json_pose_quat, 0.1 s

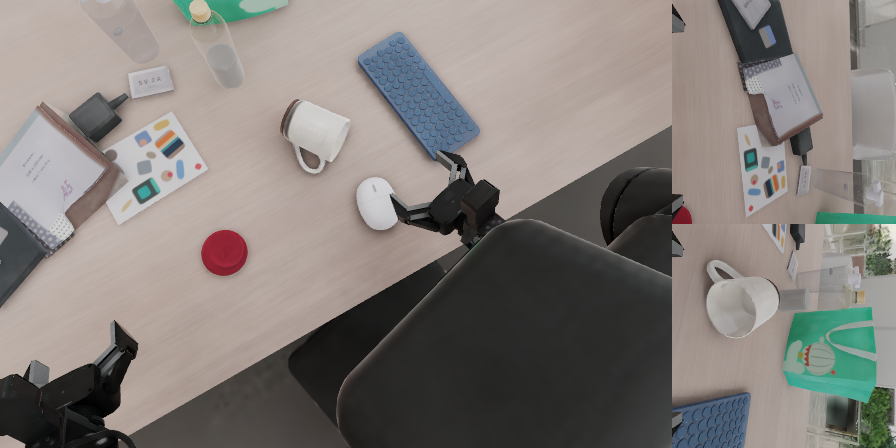R 236 -211 102, 96 1 -28, 2 -100 3, 102. L 357 332 207, 79 -19 -58, -25 -97 -2, 107. Camera 158 31 833, 13 -11 -99, -66 -75 0
{"right": {"position": [0.236, -0.211, 0.102], "rotation": [0.006, 0.801, 0.017, 0.599], "gripper": 0.102}, "left": {"position": [0.357, 0.332, 0.207], "rotation": [0.050, 0.880, -0.117, 0.458], "gripper": 0.107}}

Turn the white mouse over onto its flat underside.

{"right": {"position": [0.221, -0.183, 0.086], "rotation": [0.014, 0.793, -0.006, 0.609]}}
